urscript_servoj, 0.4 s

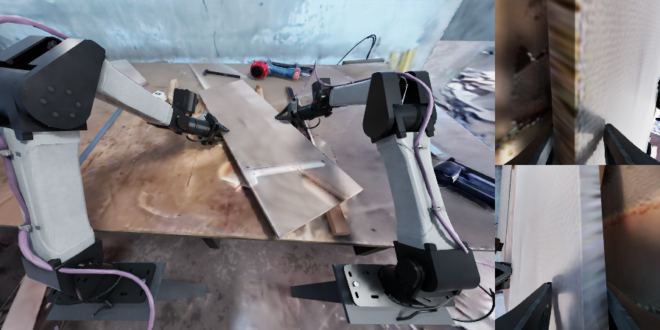R joints 4 153 120 -26 -56 17, 571 -133 41, 24 85 -48, 20 -52 -83, 36. L joints -14 126 72 8 32 -58, 481 100 39, 45 -65 -61, 30 -54 79, 33. Camera -14 0 464, 62 1 -78, 1 -100 0
servoj([0.0617, 2.6730, 2.1007, -0.4500, -0.9767, 0.2937]) # right
rq_move(154) # right
servoj([-0.2437, 2.2065, 1.2540, 0.1448, 0.5505, -1.0080]) # left
rq_move(161) # left

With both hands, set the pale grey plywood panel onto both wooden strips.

servoj([0.0709, 2.6328, 2.0955, -0.4283, -1.0290, 0.2917]) # right
rq_move(163) # right
servoj([-0.2552, 2.1655, 1.2730, 0.1605, 0.5542, -1.0086]) # left
rq_move(169) # left
